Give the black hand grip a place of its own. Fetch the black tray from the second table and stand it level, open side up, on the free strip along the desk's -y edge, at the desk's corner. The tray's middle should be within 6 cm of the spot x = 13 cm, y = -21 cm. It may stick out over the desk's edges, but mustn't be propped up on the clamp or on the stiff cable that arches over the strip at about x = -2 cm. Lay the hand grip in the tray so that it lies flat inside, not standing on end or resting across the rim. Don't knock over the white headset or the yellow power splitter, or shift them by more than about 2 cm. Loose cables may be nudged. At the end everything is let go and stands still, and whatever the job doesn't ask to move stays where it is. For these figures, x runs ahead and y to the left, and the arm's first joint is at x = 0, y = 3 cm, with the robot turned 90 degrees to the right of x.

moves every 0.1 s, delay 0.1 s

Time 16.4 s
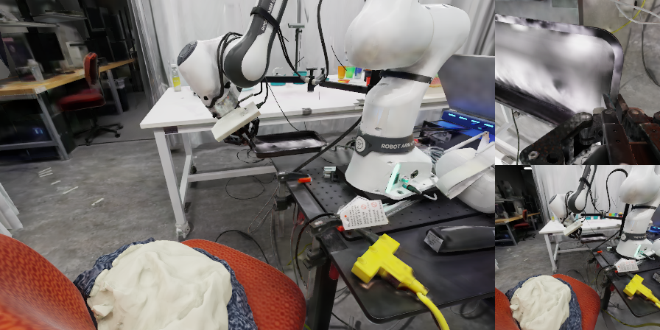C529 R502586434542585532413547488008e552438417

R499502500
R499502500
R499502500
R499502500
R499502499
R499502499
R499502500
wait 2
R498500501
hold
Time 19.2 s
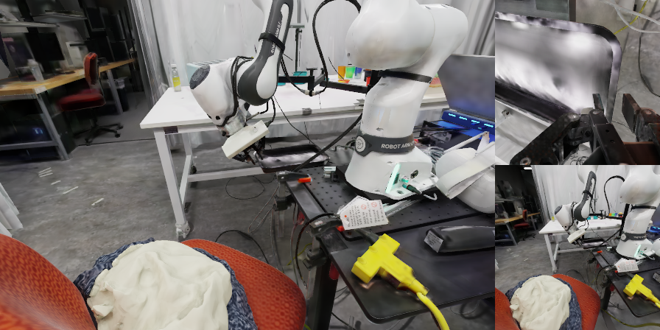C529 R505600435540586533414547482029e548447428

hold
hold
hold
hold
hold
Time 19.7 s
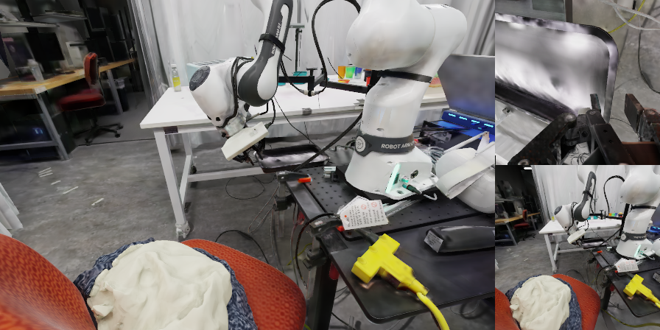C529 R505600435539585535413547483032e547446427

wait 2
R496489495
R491478490
R483461484500500500508
R478445480500500499508
R475434481500500499520
R475429483501500498514
R476428484501500498526
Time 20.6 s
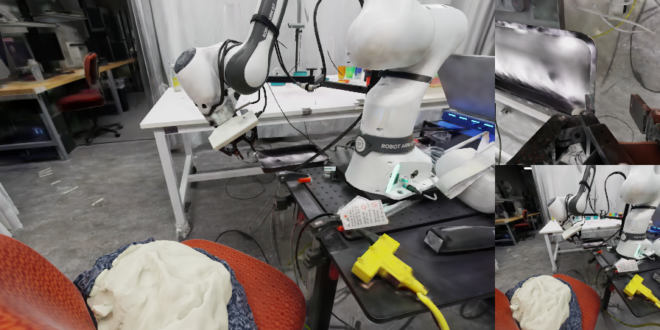C529 R497588428537586534412545483047e550441419

R477429484500499497517
R486448490500499497514
R494467496500499497506
R502484499
R505493500497501497500
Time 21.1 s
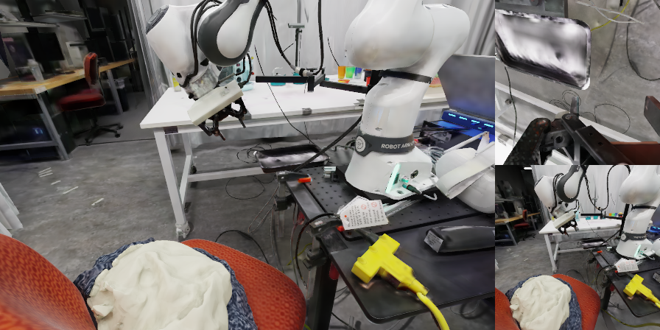C529 R488569423537585537412545483068e554433404

R505495499496501497500
R505495498496501497500
R503495498498501498500
R500495498
R499496499
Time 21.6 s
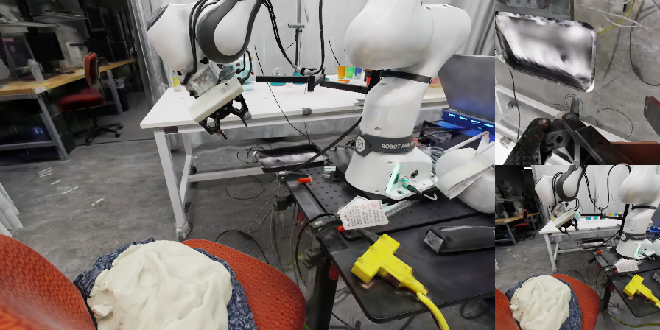C529 R490568423539586534413546483068e555433403

R499497500
hold
hold
hold
hold
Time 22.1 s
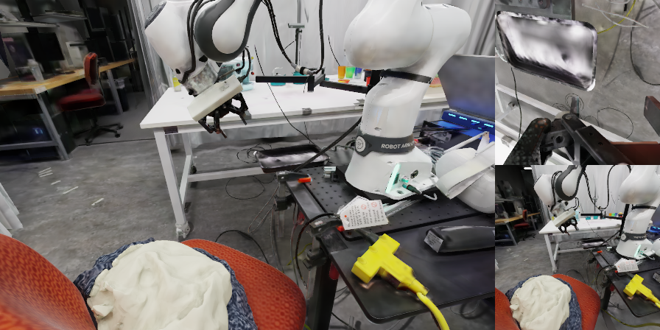C529 R490567423539585534413547483068e555432402

hold
R500501498e500500499
R499502493499499500500e499500498
R499503485499497500500e498500495
R498504475499495500500e497499492
R498506465499493500500e496499487
R499508455498491500500e495499483
R501510448498490500500e495498479
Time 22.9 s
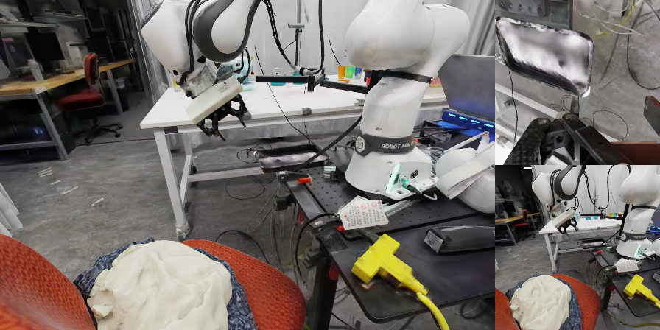C529 R489568416538586534414547478068e554432401

R503510442498489500500e496498476
R506511438498487500500e497497472
R510512434498486501500e499497469
R514513431498485501500e502496467
R520513429498484501500e505496465
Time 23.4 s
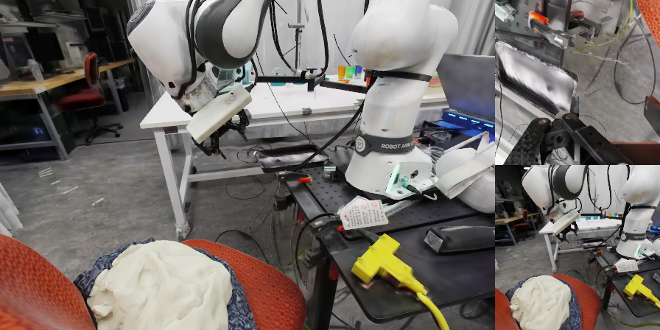C529 R491571392536586536420548464068e552432394

R525513428498484501500e508496464
R531513428497483501500e512496464
R537513429497483501500e516496465
R543512431497482502500e520496466
R549512434497482502500e523496468
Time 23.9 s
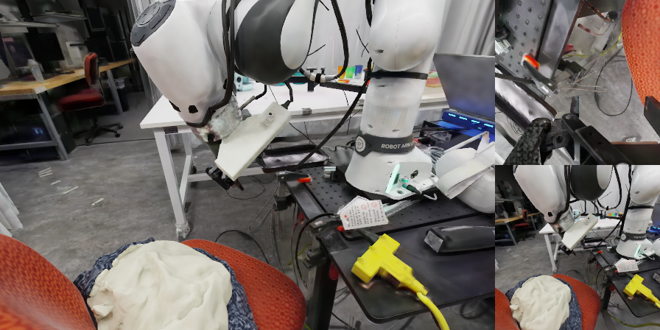C529 R502574363530587540431548446068e554431382

R554511439497481502500e527496470
R559511443497481502500e530496472
R563511448497481502500e532496475
R566510454497481502500e534496479
R568510461497481502500e535496484
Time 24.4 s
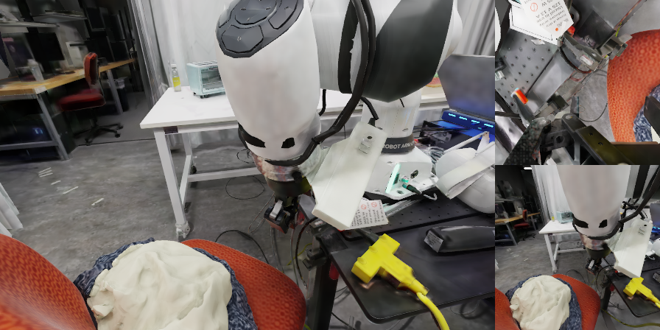C529 R524578338521588542448547429068e562430372

R569510468496481502500e536497489
R569509475496482502500e536497493
R569509481496482501500e536497498
R568508487495482501500e535497503
R566508492495482501500e533497507
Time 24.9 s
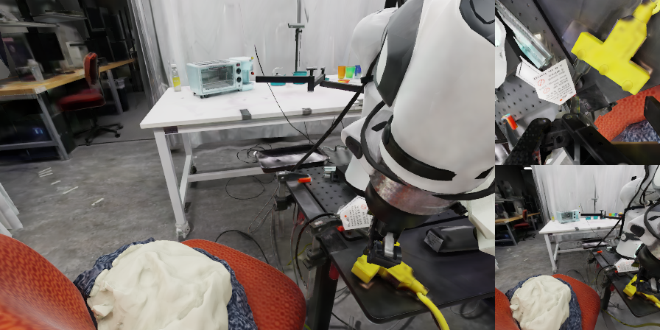C529 R553580325512589543467545417068e573429367

R563507498495483501500e530497510
R560507503495483501500e528497513
R557506507495484501500e525498516
R553506511495485500500e522498517
R549506515495486500500e519498518
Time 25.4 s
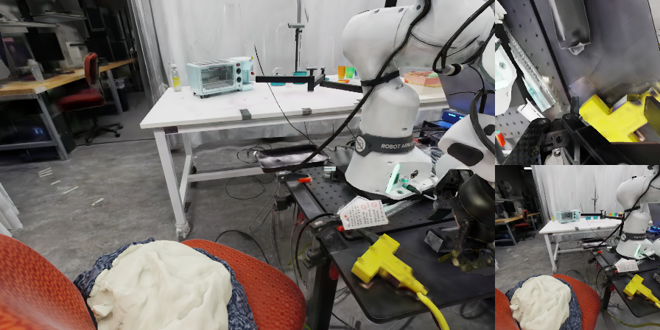C529 R578582323504591541486541410068e583428370

R545506517495486500500e516498519
R540506519496487500500e513499519
R535506519496488500500e511499518
R530505519496489500500e508499517
R525505518496491500500e506499516
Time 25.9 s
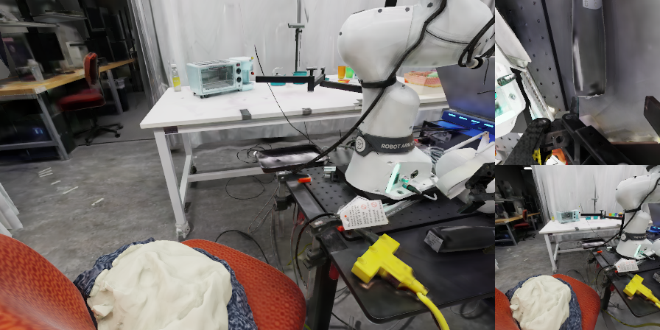C529 R596583328498593538502538407068e589428375

R521505518497492499500e504499514
R517505516497493500500e502499512
R513505514497494500500e501499510
R509504512498496500500e500499508
R504504509e500500506
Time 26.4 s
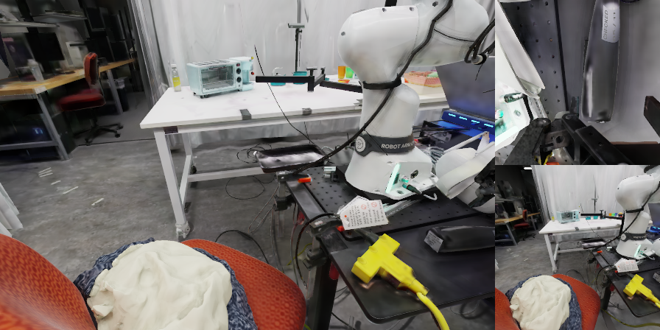C529 R605583332496593535512535407068e591428380

R500504507e499500504
R498504505
R498504505
R498504504
R498504504
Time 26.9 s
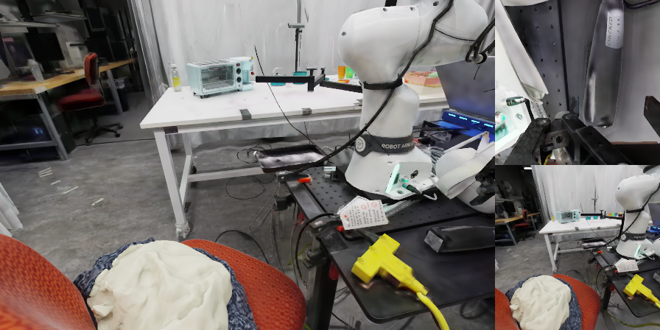C529 R606583333495594535513535407068e591428381

R498504504
R498502503
R499501501
hold
hold
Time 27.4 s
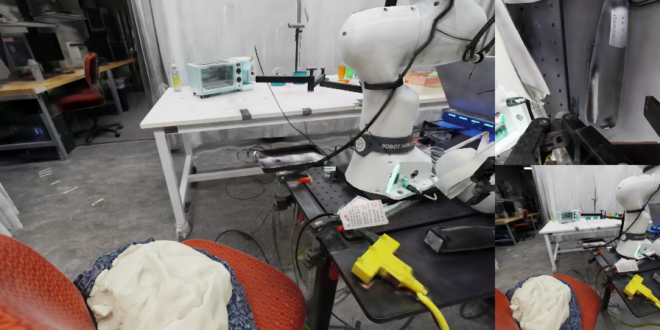C529 R606584335495594534514535407068e591428381

hold
R500510503
R499519506
R499529510500501500500
R500536513
R501537514502501500500
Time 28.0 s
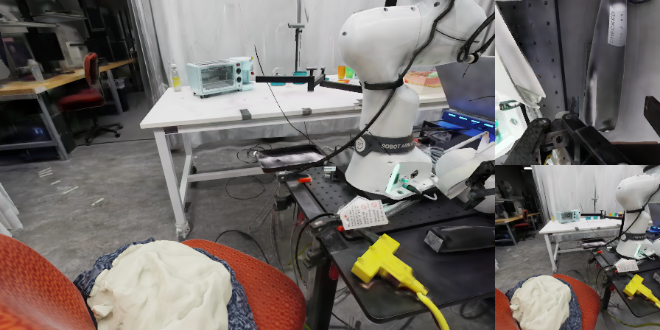C529 R605588335496595532513532406068e590428377

R502537513
R503532511503501499500
R503529509503501499500
R503520506503501499460
R503514504502501499460
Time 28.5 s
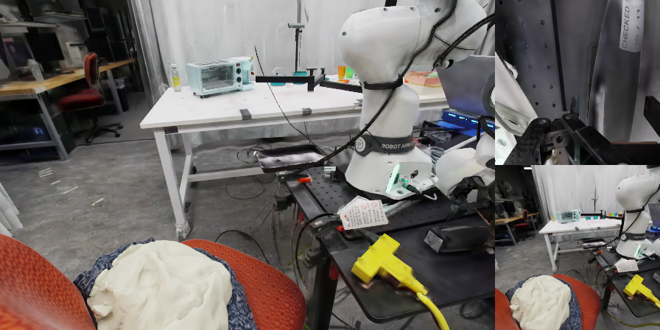C529 R604598339495595532512532406066e587431362

R504508501502501499460
R504505499501500499460
R504504499501500500460
R504504499501500500460
R504504499501500499460
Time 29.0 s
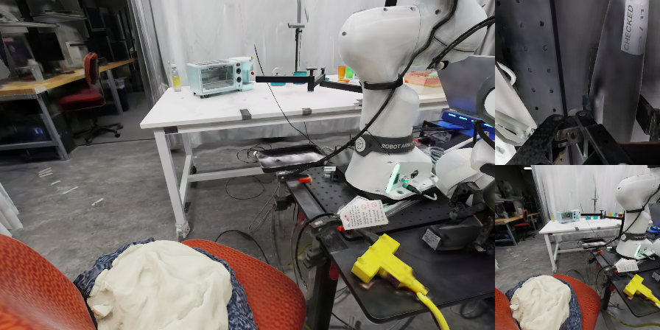C529 R604600340495594532511533406048e586432358

R504504499
R504504499
R504504499
R504504499
R504490494
R505476489
R498455483501503499490
R488437478501506500490
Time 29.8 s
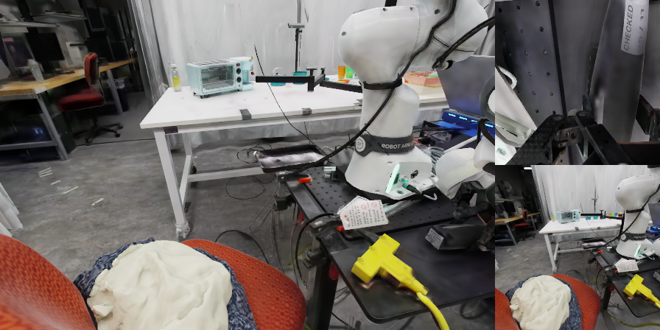C529 R606598339497594534510534406047e587431362

R473426476499510501490
R464422478498514502490
R458421481498517501490
R457423484499518500490
R471444490500513499490
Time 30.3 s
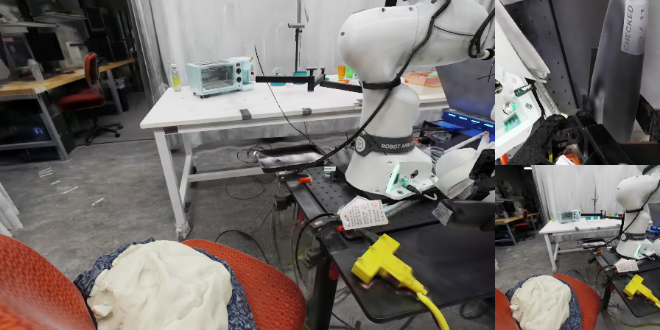C529 R596575331501594534493534406047e592428391

R483465495500507499490
R493483501
R498492504
R499494504
R499495504
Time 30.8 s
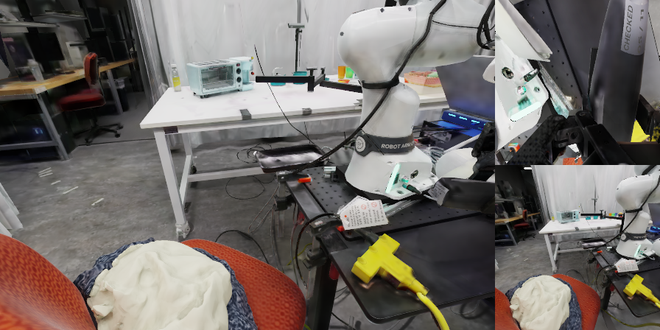C529 R591565328505595532485532406047e595430403

R498495502
R499495500
R499496499
R500498499
hold
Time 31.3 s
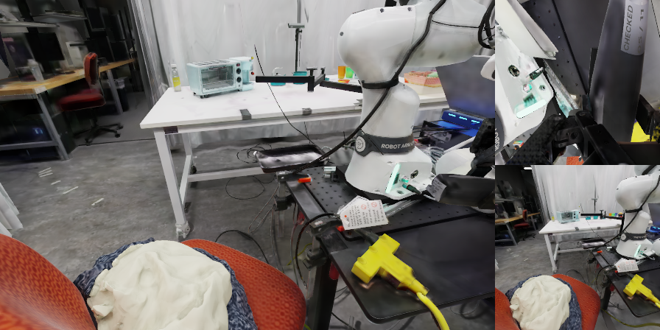C529 R590564329505594533485534407047e596430404

hold
hold
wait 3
R498501499e500499498
R493501497500504500490e500499495
R483502495500508499490e500498491
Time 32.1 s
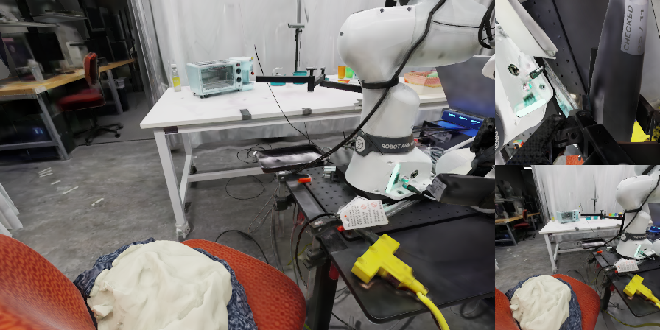C529 R590564329505594533485534407047e596430403

R472502493500513499490e499497485
R460504491499518498490e497495479
R448505491499522498490e494494474
R437508494499526498490e490493468
R427510499499529498490e485492464
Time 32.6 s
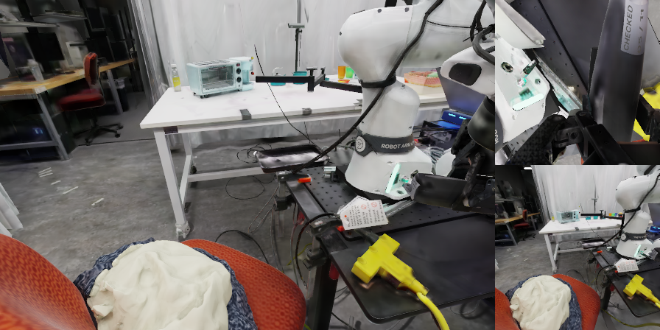C529 R578564328513594531467534412047e597430400

R420513507499532498490e480492462
R414515517499535498490e474492462
R411517529499538499490e469492465
R410518542499540499490e464493469
R413520557499541499490e460495474
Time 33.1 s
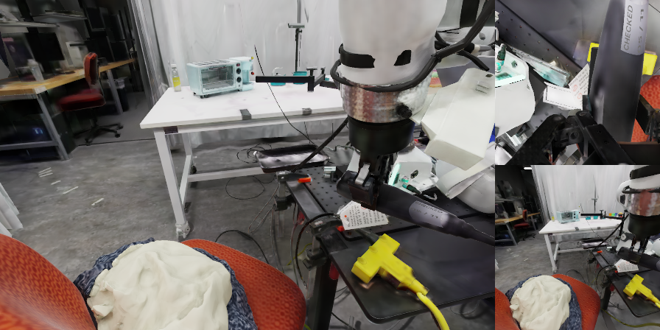C529 R548566334527594520433533434047e594428390

R419521571500542499490e457496480
R428523584500543499490e455497487
R440524594501543500490e455498494
R454525602502543500490e456499501
R469525607502542500490e458500508
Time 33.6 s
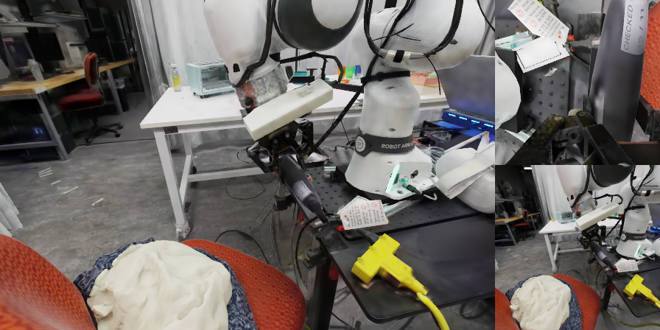C529 R520571363534594501408533480047e583427385

R484525609503541499490e461501513
R498525607503539499490e465502518
R510525602503537499490e469503521
R521524594503535499490e473504523
R529523585503531498490e478504524
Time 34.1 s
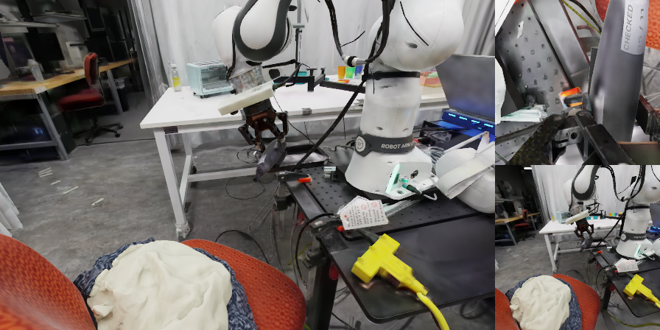C529 R517577403531594485411534530047e574427389

R533521574503528498490e482504524
R534519562503523498490e486504522
R531517549503519498490e488504519
R526515537503514498490e490503515
R518512525503509498490e492503511
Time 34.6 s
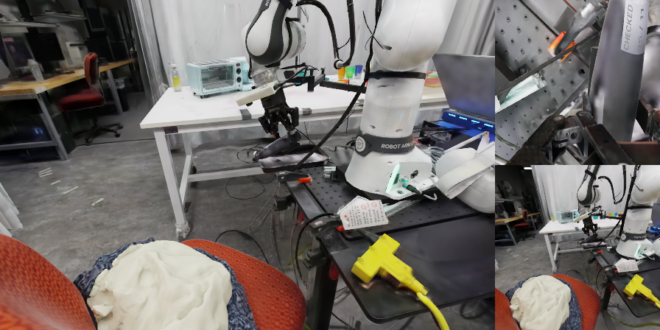C529 R529582428525594476427535559047e570428396

R510510515503505499490e493502508
R505509508503502499490
R502508505
R502507504
R502507504
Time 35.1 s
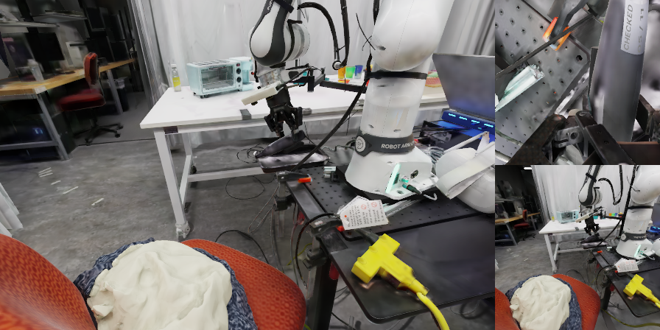C529 R532583432525594474431535563047e570428398

R502507504
R502507502
R502505501
R501503499
R500501498
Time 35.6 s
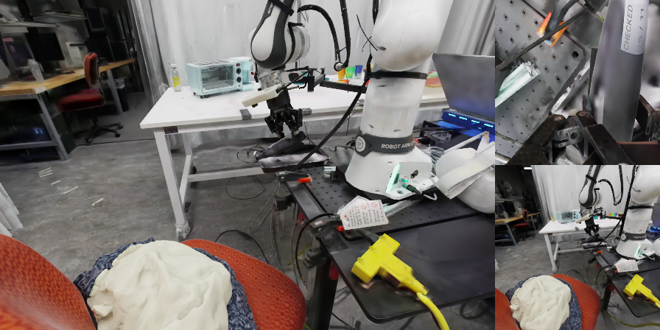C529 R533584434525594476431535564047e568429398

R499499498
R500499498
hold
hold
hold
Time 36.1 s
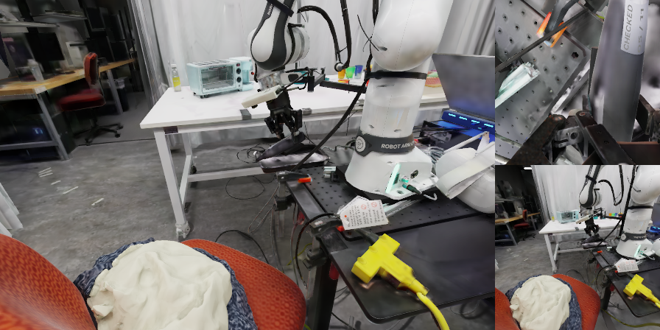C529 R533585433526594477431535564047e568429399

hold
hold
hold
hold
hold
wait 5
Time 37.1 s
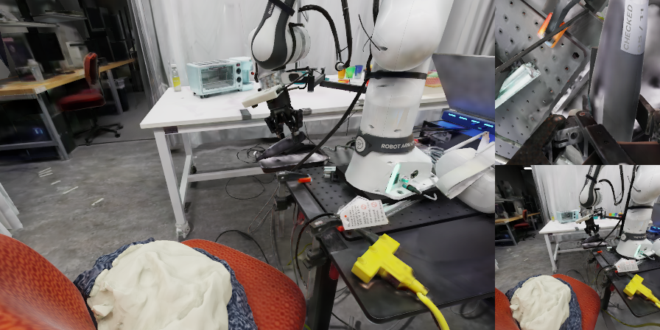C529 R533585433525594477431534564047e569429398

hold
R508502507500504500490
R516505513500509500490
R525508522500514500490
R530511526500517500490
R525510522500514500490
R517518516499510500490
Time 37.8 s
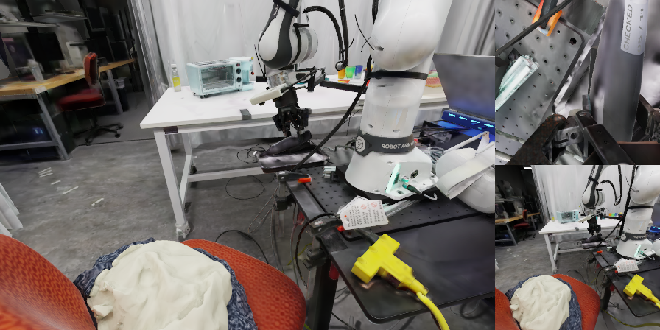C529 R539585439521594474440534573047e570429400

R510523510499506500490
R505524506499504500490
R502525503
R501523502
R500521502
